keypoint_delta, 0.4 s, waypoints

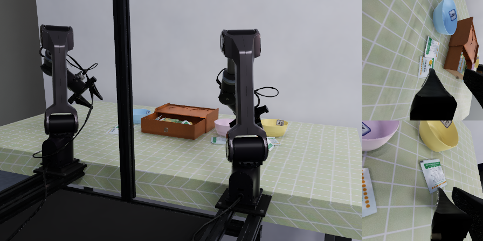R 278 353 1249, 60 68 42, 80 -52 -30, 18. L -350 294 1441, 64 72 29, 75 -66 -1, 50. Camera 419, 0 25 97, 100 0 0

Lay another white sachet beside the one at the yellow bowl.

R503506501497503499504498495 L500501499504496502497502502
